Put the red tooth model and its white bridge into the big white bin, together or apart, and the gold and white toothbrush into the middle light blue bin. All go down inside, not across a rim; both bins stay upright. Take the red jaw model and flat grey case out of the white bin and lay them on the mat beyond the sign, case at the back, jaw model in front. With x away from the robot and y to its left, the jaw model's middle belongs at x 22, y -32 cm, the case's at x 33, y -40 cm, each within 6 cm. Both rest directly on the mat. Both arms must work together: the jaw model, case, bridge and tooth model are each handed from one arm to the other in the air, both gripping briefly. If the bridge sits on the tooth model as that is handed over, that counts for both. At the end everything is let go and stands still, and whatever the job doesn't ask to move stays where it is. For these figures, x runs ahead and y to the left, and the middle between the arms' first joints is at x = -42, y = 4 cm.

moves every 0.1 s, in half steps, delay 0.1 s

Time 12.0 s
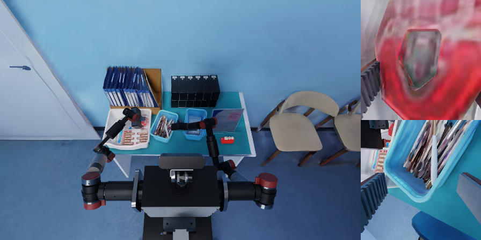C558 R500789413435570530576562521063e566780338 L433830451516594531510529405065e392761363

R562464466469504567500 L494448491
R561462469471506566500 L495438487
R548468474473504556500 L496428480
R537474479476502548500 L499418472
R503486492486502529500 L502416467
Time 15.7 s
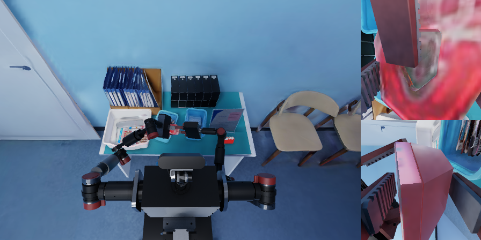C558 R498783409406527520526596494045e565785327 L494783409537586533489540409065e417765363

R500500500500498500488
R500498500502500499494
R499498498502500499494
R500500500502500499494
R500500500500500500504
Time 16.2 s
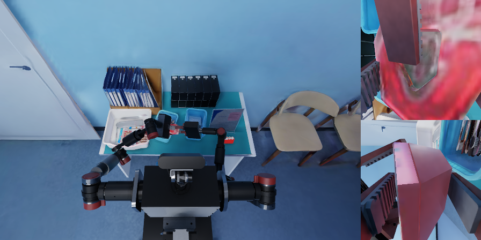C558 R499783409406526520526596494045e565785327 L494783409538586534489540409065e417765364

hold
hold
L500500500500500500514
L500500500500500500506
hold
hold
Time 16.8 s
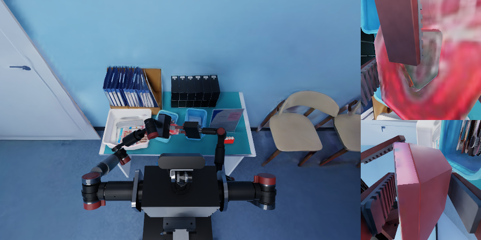C558 R498783409406526519526596494044e565785327 L494783409537586534489540409070e417765364

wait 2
R518500497500502500500 L487488494
R536502492499506498500 L472474490
R565504484498510494500 L447468491498492496500
R592504478498514494500 L425468491497486493500
R615506475499518492500 L402498509491470484494
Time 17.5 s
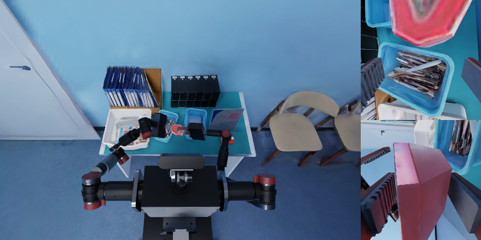C558 R511782405408529526528596492044e569788323 L483776407538586535494540408070e411768361

R626508470496520491500 L388528526488454477494e440562447
R632508474496522491500 L378546534487446473488e439570430
R632510479496522491500 L374550536485442469488
R638512483496524491500 L372552537485442469488
R642512488494526491500 L375552538484442470488
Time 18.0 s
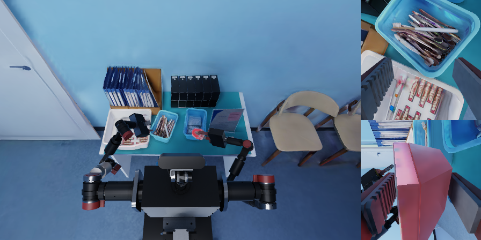C558 R547784399418537543533593483044e581794316 L451786416541580545549522416048e398781346

R647514494495528493500 L382560539488440470488
R653516498494530491500 L385568542492440471488
R652516503493532492500 L408586539500444474488
R652516507494532491500 L430598539507446480488
R652518514493532492500e574500491 L451606539512450487488
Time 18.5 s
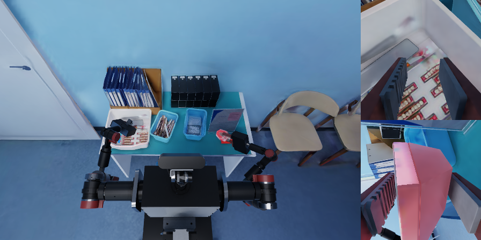C558 R588788399436546562533589468045e598797313 L423806428531571563589502454023e397792325

R653520520493532492500e576496495 L469612536518454491488
R648524535493530492500 L484592524512470493490
R644526547491528493500 L490576513507482495492e534508462
R621532574491522493500 L496556506504490498495
R600538598491516493500 L501544497
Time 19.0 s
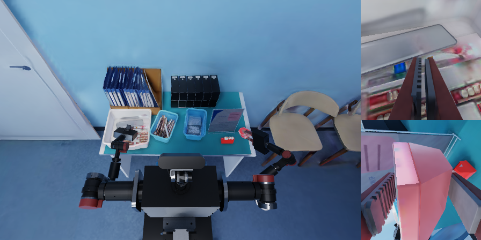C558 R627796411458555572528583452045e615793319 L418830434516563576598500479000e410799309

R559544614491506493500 L501530502
R525546626491498495500 L500520504
R499546626492494497500 L501516502
R481548622492490497500 L501512502
R465544600494486496500 L500506506
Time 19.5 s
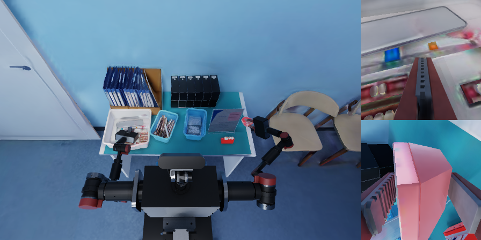C558 R633810443459563566532578446044e622783338 L418834436516562577598500480000e411799308

R454542579496486495500 L500502511
R437544558497484497500 L499490509
R426542545497482499500 L500478504
R427538534496482500500 L496468506
R437532526497484499500 L490462506
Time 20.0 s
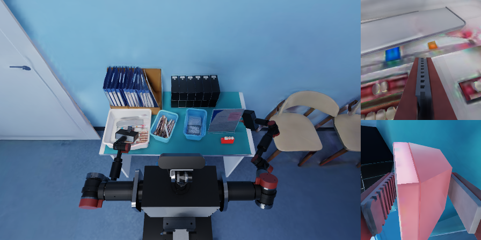C558 R617822459451567556543575449044e621772352 L418832437516563576598500479000e406797312

R456524518499490498500 L480460510496520502540
R468522513498494501500 L473464513491540504540
R477520512500494500500 L466464516488548507540
R479520513500494500500 L466468518486554508540
R490512506 L466470516485554506537
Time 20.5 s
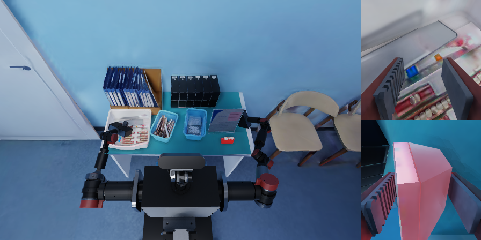C558 R607829462447567552548574453044e621767357 L412823440538571560584500446046e385787327

L466466516485554506524
L470470516487548505512
L477470518491540504500
L485490517494526502500
L498504516496514502500
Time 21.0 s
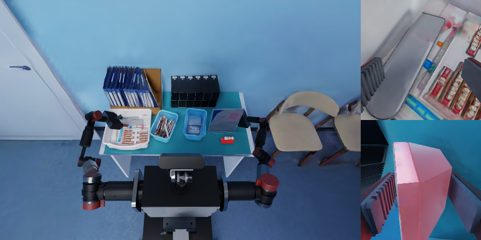C558 R607829463447567552548574453044e622765359 L405817444554578533556497417070e372767348

L505518513498508501500
L509526511
L507514506
hold
hold
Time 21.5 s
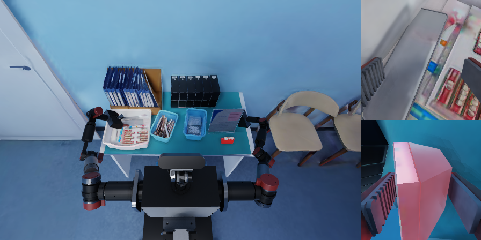C558 R607829463447567552548574453044e622765359 L406822445555578529552495415070e375763354

hold
hold
R500500500500500500514 L503510507499498498500
R502500499500500500514 L507520512499496498500
R500500500500500500508 L515530520501494497500
L519540525502494495500
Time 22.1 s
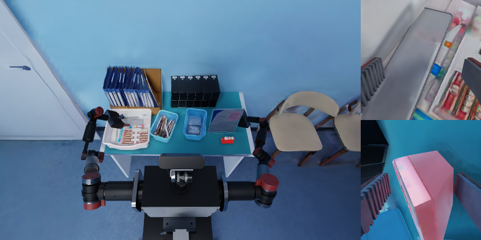C558 R607828463447567552548574453058e622765358 L408826448555578531555495417070e377762355

L515532520500496496500
L510522515499496498500
R511488491 L508518510
R521476483 L506516504
R530466473 L503512501
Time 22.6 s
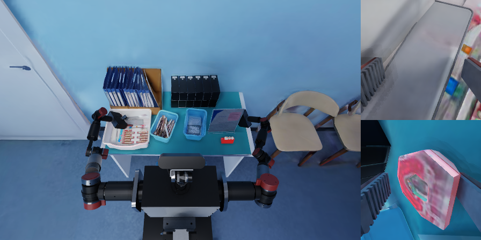C558 R610825461447567552548574453058e622767357 L410833451555577533557494418070e382761359

R538458465 L501510502
R540458460501500497500 L501508502
R543458457505500496500 L503504501
R549464446508502493500 L501504502
R554464435511502489500 L501506502
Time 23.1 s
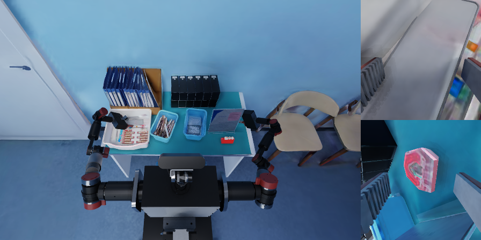C558 R621814450450567555550574456058e623775348 L410835452555577532557494418069e383760360

R559458418517500482500 L501504502
R567452404521498476500 L500504500
R545452389522484469500
R520450380524470464500
R488456386524458462500 L501500502502500499460
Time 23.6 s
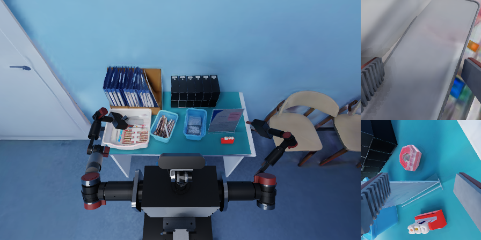C558 R633800423458565563571567478058e627786329 L410835452556576533557494418069e384759361

R461462393520452459500 L501500502502500499460
R433468409519448462500 L500500500500500500460
R415474422520446464500 L500500500497498499460
R412482447517454474500 L500500500497498499460
R411490467512462482500 L500500500500498500460
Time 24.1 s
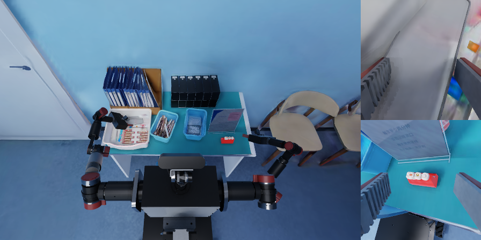C558 R615791401452568556588538528058e630790316 L411835452556576533556494418056e384759361

R433492480508474488500 L499498498
R456494488505482491500 L498498496
R478498494502492495500 L500492489500504500490
R496500500 L500484485500506500490
L500474485498504501460
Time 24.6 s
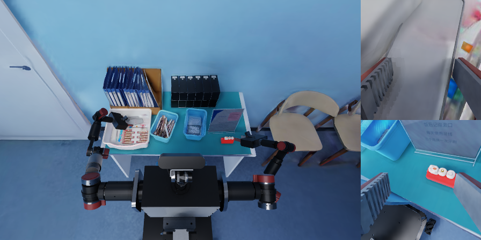C558 R604790397450570551585530543058e628791315 L411834450556576532555495417053e382762358

L502466484498502501460
L502452480500500500460
L503440475
L500452478
L500468485
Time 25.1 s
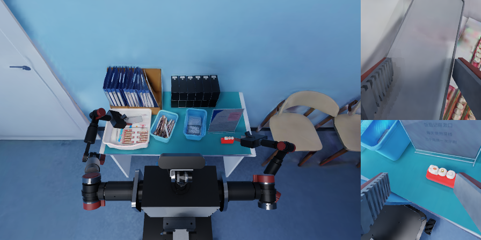C558 R604790397450570551585530542058e628791315 L412820446557576532554494416053e377766352

L501484491
L500498496
hold
hold
hold
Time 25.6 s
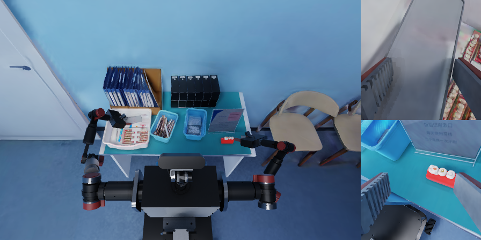C558 R604790397450570551585530542058e627791316 L412818444557576532554494416053e374766350

hold
R482500499502496499500 L498480496
R464498495504492498500 L501462491
R435496494505484496500 L501436480
R411496493506480493500 L502414473
R387494492508476493500 L529422460502510499490
R373492489510472492500 L554434448504516500490
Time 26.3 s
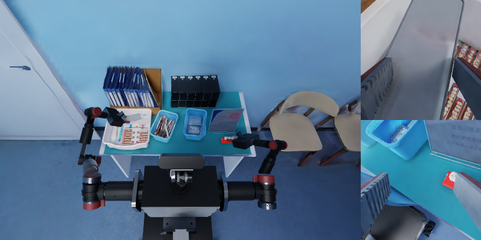C558 R585789396445570546579524557058e621793319 L414800438557576531552495415053e372767348

R369492491510470492500 L584462440504522500490
R369494491509470490500 L605488434506528500490
R369492491511472489500 L613498433506528498490
R369492491511470491500 L613498433506528500490
R368492489510470492500 L615496432506528500490
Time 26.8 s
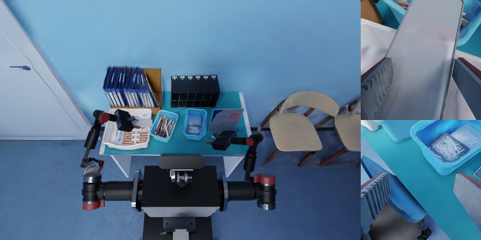C558 R549788393440571537561511578058e606792328 L442795421564574520530500405053e377772347

R368492489510472492500 L615498432506528500490
R371492492510472492500 L614500436506530500490
R376494492510472492500 L615500443506532498490
R393502496507482495500 L608502458504534498490
R412510501503490497500 L601506468500534500490
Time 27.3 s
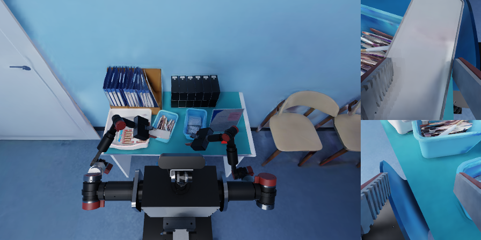C558 R516787391438573528542501591058e591789337 L472795405568573504501504400053e389776349

R439512503 L574504481500524500490
R456512503 L553500487500516500490
R479506502 L526500494500508500490
R496500500 L506500500
hold
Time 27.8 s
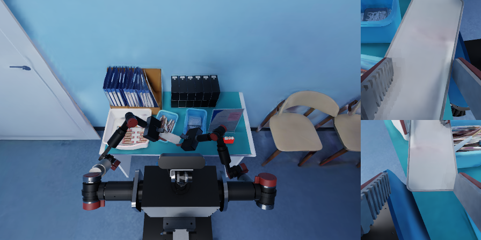C558 R506790391438573527540500592058e584788337 L485796401568573494488504401053e398774355

hold
R491512506
R482522509
R477528512
R473532513
R477530512498500501500
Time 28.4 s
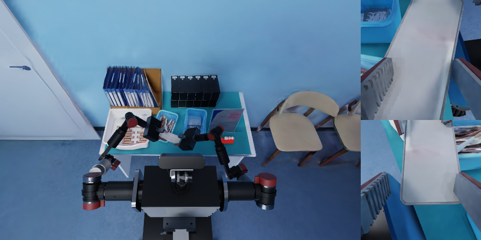C558 R501795394438573527540500592058e583788337 L485796401568573495488504401053e398774355

R480524510
R489512505498500501494
R498502501500500500494
R500500500500500500488
R500500500500500500488
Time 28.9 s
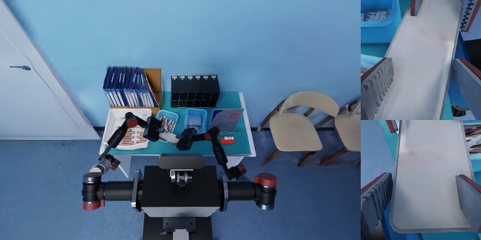C558 R498798396437573526540501592046e582788336 L485796401568573495488504401053e398774355

R500500500500500500488
R500500500500500500488
R500500500500500500494
R500500500500500500494
R500500500500500500494
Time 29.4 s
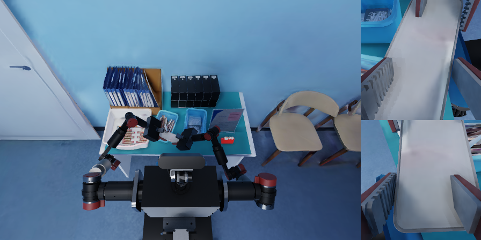C558 R498798395437573526540501592044e582788336 L485795401568573495488504401052e398774355

R500500500500500500504
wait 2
L500500500500500500514
L500500500500500500511
L500500500500500500508
hold
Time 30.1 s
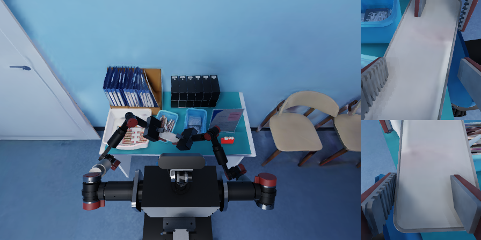C558 R499798396438574527540501591044e583788336 L485795401568573495488504401063e398774355

hold
hold
R518500497500502500500 L487484501
R535496495500504500500 L477468501
R565494491499508498500 L482466509499510503500
R592492488499512498500 L490468517496518506500
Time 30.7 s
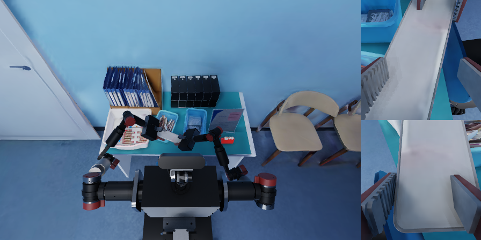C558 R506797394439574529543500590044e587790333 L481791402567574492485504401062e397770357

R614492484499516498500 L499478518495518509500
R627490483501516497500 L507488517497518508500
R634494484501518497500 L506494509499510503500
R633496483500522500500 L503496501
R641498481500524500500
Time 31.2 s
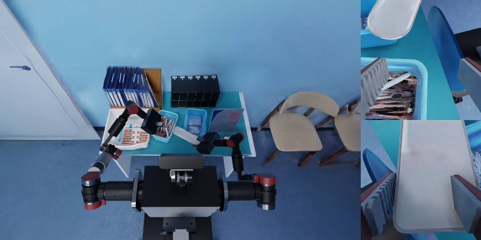C558 R540795390445574539557500582044e605794324 L482787405563576483473500404062e401761365

R648500483500524500500
R650502482500526500500
R650502482499528498500
R653504483499528498500
R651504484500528500500
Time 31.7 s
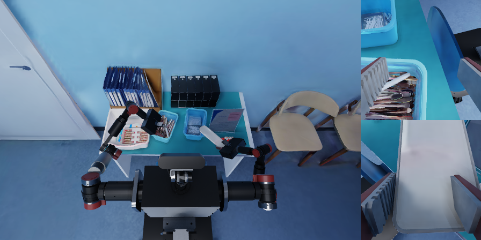C558 R580795385456574551576500565044e625794306 L482787405563576483473500404062e401761365

R652506486500530500500
R649508489500530500500
R650512504500534500500
R649514517500538500500
R637520544500542500500
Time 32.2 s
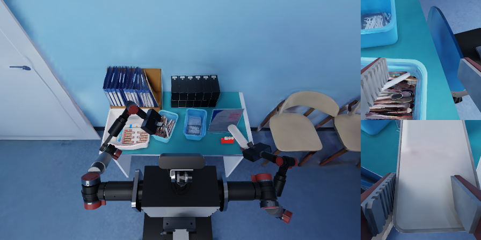C558 R621797386473573563592500539044e635790291 L482787405563576483473500404062e401761365

R627526569500542500500
R588534600500530500500
R550538624500518500500
R516538636502504499500e498496602
R496538640e491492605
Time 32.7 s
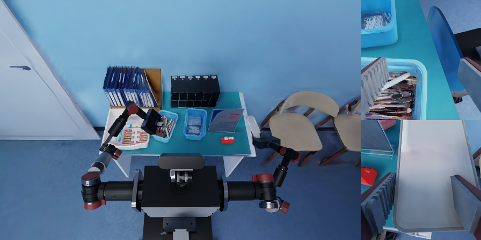C558 R642807414489574567599500516043e635789306 L482787405563576483473500404062e401761365

R489542638500496500500
R487540639501494502500
R484542632499492503500
R481540629500492500500
R476548605497488499500
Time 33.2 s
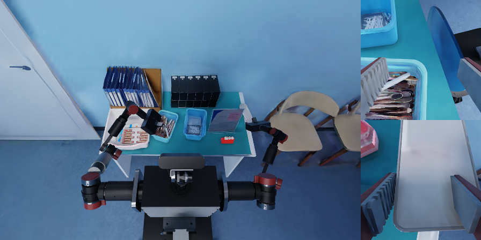C558 R639819450486574566598500521043e630783334 L482787405563576483473500404062e401761365

R466546587497484499500
R466542566496486500500
R468538548496486500500
R477534533498492501500
R486524523500496500500
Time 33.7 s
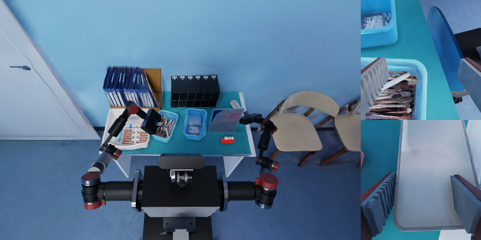C558 R631831466478576561594500533043e626771352 L482787405563576483473500404062e401761365

R491524515
R492524512
R495514509
R498508505
R501502502500500500514
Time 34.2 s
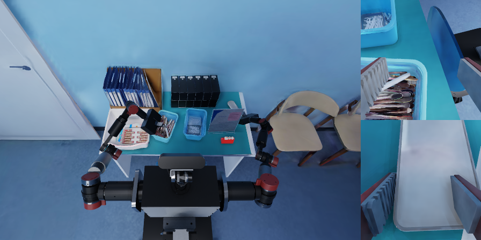C558 R630836469478576561594500535043e625767356 L482787405563576483473500404062e401761365

R500498500500500500514
R500500500500500500508
hold
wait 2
R505484491
R511470480
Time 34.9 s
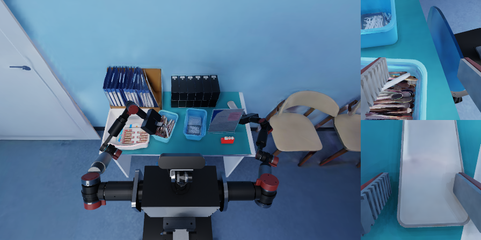C558 R629834468477576561594500535057e626769354 L482787405563576483473500404062e401761365

R518458460
R524446447500498500500
R527448422500490500500
R528452400500484500500
R527456381502474499500
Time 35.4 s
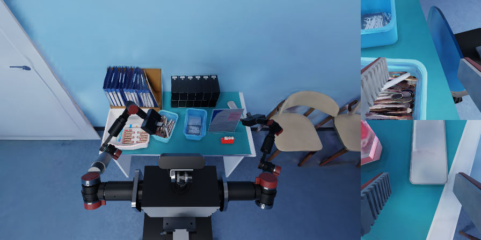C558 R635820451473576560591500541057e632776342 L482787405563576483473500404062e401761365

R526454368503468501500
R513466372500452500500
R496480383499436498500
R482492408497432499500
R473504429497430497500
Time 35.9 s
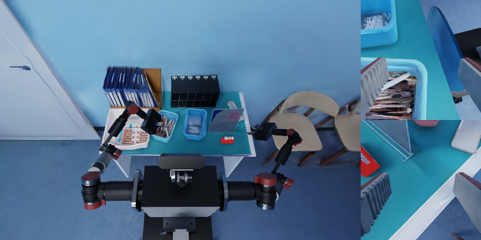C558 R636813419448576539559499581057e643776331 L482787405563576483473500404062e401761365

R460512449497434499500
R446518464497436499500
R432528491498448501500
R419534513500458500500
R435528516500470500500
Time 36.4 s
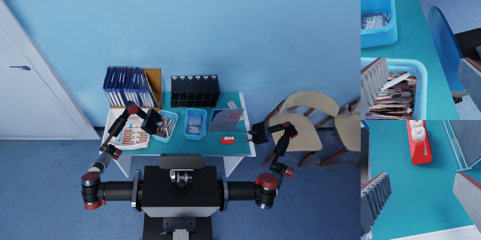C558 R620819412435576505507500600057e643769343 L482787405563576483473500404062e401761365

R458518513500482500500
R479508506500492500500
R494502502
hold
hold
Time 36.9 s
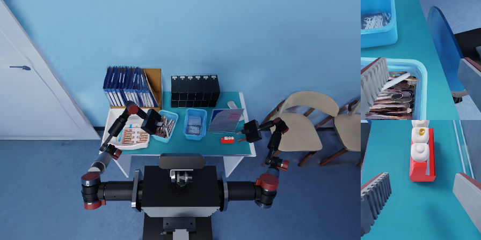C558 R614822414435576500499500600057e638768349 L482787405563576483473500404062e401761365

hold
R492510501
R481522501
R470536499
R461548501
R468540500
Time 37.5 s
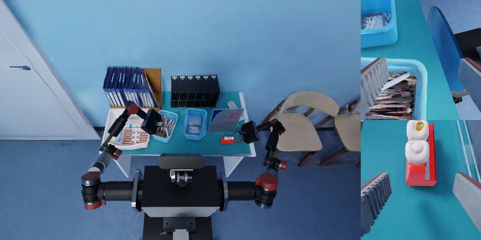C558 R610827415435576500500500600057e636769348 L482787405563576483473500404062e401761365

R476528499
R480522499
R482518499
R491510499500498500494
R497504499500498500494
